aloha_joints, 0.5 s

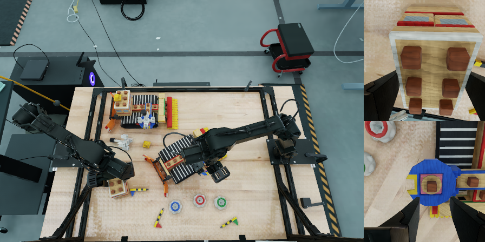R joints 13 113 109 -85 2 -16, -83 -91 172, 0 0 -100, 87 49 0, 30. L joints -28 70 41 -51 15 -136, -143 289 85, -29 -3 -96, 27 -96 -5, 63. Camera -304 19 1016, 43 -1 -90, -1 -100 0
[-0.494, 1.223, 0.715, -0.884, 0.267, -2.366, 0.80, 0.234, 1.976, 1.905, -1.484, 0.030, -0.274, 0.38]

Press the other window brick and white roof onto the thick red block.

[-0.495, 1.239, 0.653, -0.832, 0.255, -2.368, 0.28, 0.234, 1.976, 1.905, -1.484, 0.030, -0.274, 0.38]
